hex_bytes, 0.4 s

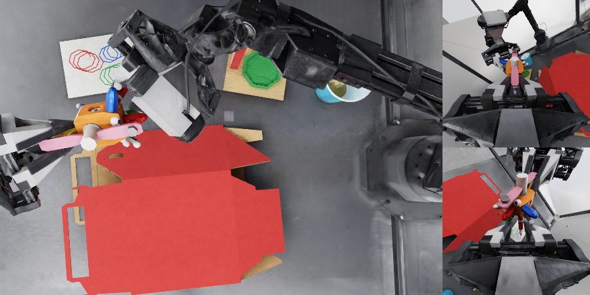R -90 578 102, -68 68 -27, -68 -44 59, 28. L -156 549 49, 91 18 37, 21 57 -79, 12. Camera 867, 7 100 6, 100 -7 0

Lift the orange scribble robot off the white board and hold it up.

85B7FB56A82982B87D7F08037DA8058148027E0FFF
